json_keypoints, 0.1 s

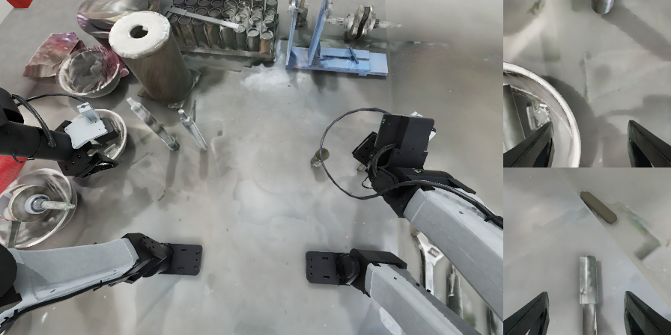R 284 -313 80, 54 -45 -71, -64 -77 -1, 61. L 238 373 108, 23 -18 -96, -78 -62 -7, 59. Camera 77 -5 540, 31 4 -95, 5 -100 -2
{"right": {"points": [219.2, -259.3, 164.6, 310.2, -282.5, 79.8, 258.4, -344.2, 79.3]}, "left": {"points": [210.2, 395.6, 222.6, 207.0, 349.0, 105.2, 268.9, 398.0, 110.7]}}

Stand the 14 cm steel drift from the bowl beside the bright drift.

{"right": {"points": [219.2, -259.4, 164.6, 310.2, -283.0, 79.9, 258.6, -344.4, 79.5]}, "left": {"points": [237.4, 473.3, 219.8, 254.3, 409.8, 111.7, 312.3, 464.4, 118.3]}}
